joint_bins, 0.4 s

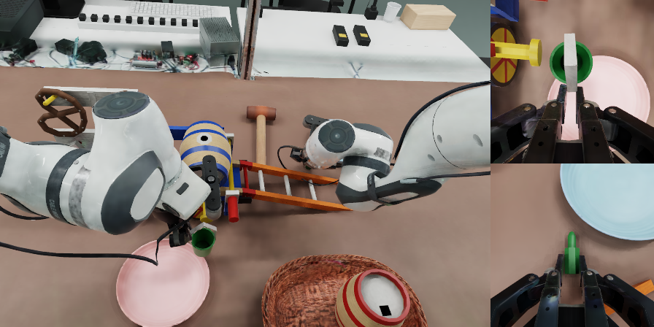R joints 81 45 -41 -119 -19 167 92, 524 -150 20, 51 -18 -84, -34 -94 0, 20. L joints -21 -16 -37 -162 -37 156 62, 233 213 132, 3 -20 -98, -100 -9 -1, 10. Camera -107 182 745, 65 -14 -75, -9 -99 10

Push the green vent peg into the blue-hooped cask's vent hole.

129 122 126 126 127 124 126 0 131 132 128 130 131 129 128 1
